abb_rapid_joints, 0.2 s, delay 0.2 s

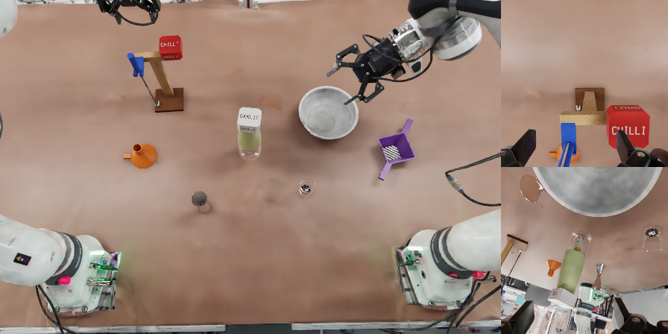R joints 9 2 4 -131 58 108 31, 415 -227 267, -30 77 -57, -83 -51 -25, 85. L joints -21 15 -1 -92 2 107 -24, 598 313 331, 0 3 -100, 4 -100 -3, 85. Camera -82 9 1055, 33 0 -94, -1 -100 -1
T_ROB_R: MoveAbsJ [8.7,1.6,3.6,-130.9,58.5,107.9,31.3], vmax, fine, tool0;
T_ROB_R: g_MoveTo 85.0;
T_ROB_L: MoveAbsJ [-20.6,14.6,-1.0,-92.3,1.6,107.1,-23.5], vmax, fine, tool0;
T_ROB_L: g_MoveTo 85.2;

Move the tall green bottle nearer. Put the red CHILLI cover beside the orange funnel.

T_ROB_R: MoveAbsJ [11.1,4.7,6.4,-135.9,73.0,113.4,30.1], vmax, fine, tool0;
T_ROB_L: MoveAbsJ [-22.3,15.2,-2.2,-92.0,0.7,107.8,-27.2], vmax, fine, tool0;
